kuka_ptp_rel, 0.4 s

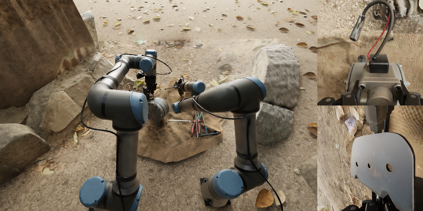R joints -73 -128 -107 14 96 102, 753 -180 89, 69 29 -66, -69 0 -72, 7. L joints -101 -127 -66 -100 90 -67, 593 47 154, -34 8 -94, 77 -55 -33, 52. Camera -121 22 964, 62 -3 -79, -5 -100 0

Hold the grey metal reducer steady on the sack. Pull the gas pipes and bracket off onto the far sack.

R: PTP_REL {A1 -1.94, A2 -1.72, A3 0.05, A4 2.90, A5 4.08, A6 3.65}
R: GRIP(0.0)
L: GRIP(10.6)
